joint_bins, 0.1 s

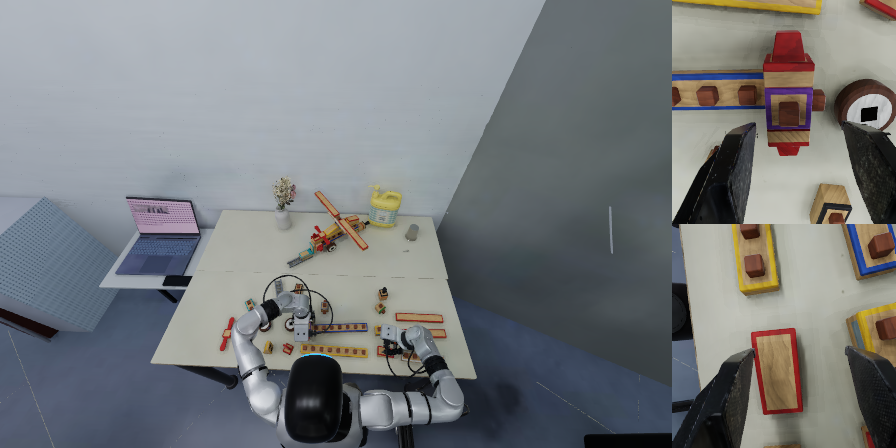R joints -15 -83 25 -5 32 8 65, 216 -212 59, 5 56 -83, 98 -17 -5, 50. L joints -97 49 -96 12 3 -39 -67, 278 89 79, -1 0 -100, -5 100 0, 50. Camera -57 -44 1066, 65 2 -76, 3 -100 -1

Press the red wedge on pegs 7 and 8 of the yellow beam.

133 126 128 129 125 120 127 158 128 128 128 128 128 128 128 149
